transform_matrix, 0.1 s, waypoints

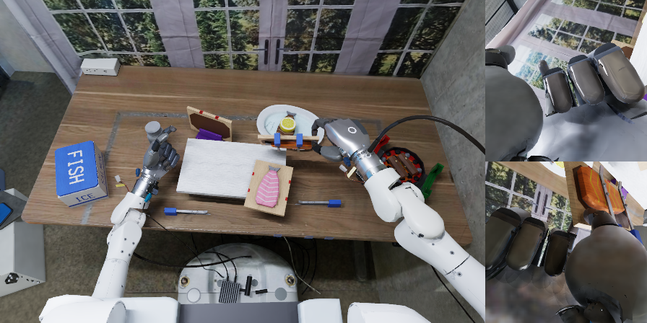R 489 -214 267, 45 36 -82, -89 18 -41, 8, tips -50 -151 232, -50 -167 231, -25 -143 134, -4 -144 128, 9 -151 122. L 537 195 222, 14 -71 69, 81 -32 -49, 35, tips -84 136 223, -82 179 223, -40 140 131, -21 144 128, -4 149 121. Camera -2 -2 986, 50 -2 -86, -1 -100 1
right matrix: 0.003 -0.893 0.449 0.489 -0.917 0.176 0.357 -0.214 -0.398 -0.413 -0.819 0.267; gripper: 0.008; thumb: -0.050 -0.151 0.232; index: -0.050 -0.167 0.231; middle: -0.025 -0.143 0.134; ring: -0.004 -0.144 0.128; little: 0.009 -0.151 0.122
left matrix: -0.567 0.812 0.140 0.537 -0.631 -0.319 -0.707 0.195 -0.529 -0.489 0.693 0.222; gripper: 0.035; thumb: -0.084 0.136 0.223; index: -0.082 0.179 0.223; middle: -0.040 0.140 0.131; ring: -0.021 0.144 0.128; little: -0.004 0.149 0.121

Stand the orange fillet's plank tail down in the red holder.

right matrix: 0.069 -0.857 0.510 0.490 -0.979 0.039 0.200 -0.269 -0.191 -0.513 -0.837 0.266; gripper: 0.000
left matrix: -0.573 0.807 0.140 0.537 -0.624 -0.319 -0.713 0.194 -0.531 -0.497 0.687 0.222; gripper: 0.038; thumb: -0.084 0.137 0.223; index: -0.081 0.178 0.223
